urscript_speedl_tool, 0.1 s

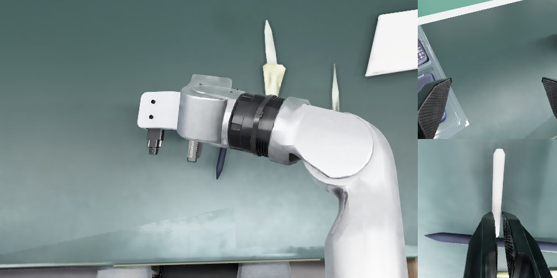R 15 694 110, 1 100 -2, 11 1 99, 6. L -285 527 12, 29 59 76, 94 -2 -35, 82. Camera 707, 3 99 14, 100 -3 0

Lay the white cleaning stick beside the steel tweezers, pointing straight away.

speedl(in_tool([0.011, 0.001, -0.030, 0.05, 0.01, 0.02]), a=5) # right
rq_move(255) # right
speedl(in_tool([0.000, 0.000, 0.000, 0.00, 0.00, 0.00]), a=5) # left
rq_move(0) # left
